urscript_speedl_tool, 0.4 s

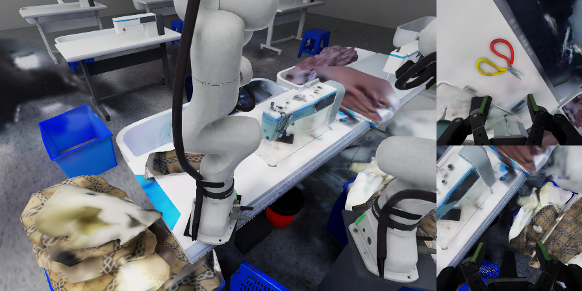R 667 362 753, 9 89 44, 98 0 -20, 86. L 98 585 1028, 19 92 34, -6 -33 94, 65. Camera 739, 0 64 77, 100 0 0

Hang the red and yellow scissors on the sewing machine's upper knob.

speedl(in_tool([0.000, 0.000, 0.000, 0.00, 0.00, 0.00]), a=5) # right
rq_move(0) # right
speedl(in_tool([-0.011, 0.017, 0.104, 0.05, -0.02, -0.68]), a=5) # left
rq_move(65) # left
